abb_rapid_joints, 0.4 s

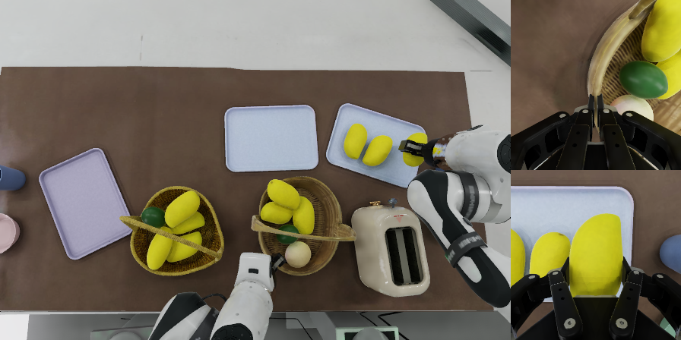R joints 0 10 -7 -119 -4 144 15, 633 -486 87, 25 -8 -96, -31 -95 0, 61. L joints 22 -17 -83 -137 -27 151 -80, 323 -60 75, 22 -24 -95, 64 -70 33, 6. Camera 454 -4 851, 16 -2 -99, 0 -100 2
T_ROB_R: MoveAbsJ [-0.3,9.7,-7.3,-119.3,-4.0,143.6,14.8], vmax, fine, tool0;
T_ROB_R: g_MoveTo 61.1;
T_ROB_L: MoveAbsJ [22.1,-17.2,-82.6,-136.6,-26.5,151.0,-80.2], vmax, fine, tool0;
T_ROB_L: g_MoveTo 6.0;

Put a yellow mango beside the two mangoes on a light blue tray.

T_ROB_R: MoveAbsJ [-0.2,9.9,-7.4,-118.9,-4.1,142.9,15.2], vmax, fine, tool0;
T_ROB_R: g_MoveTo 21.4;
T_ROB_L: g_MoveTo 0.0;
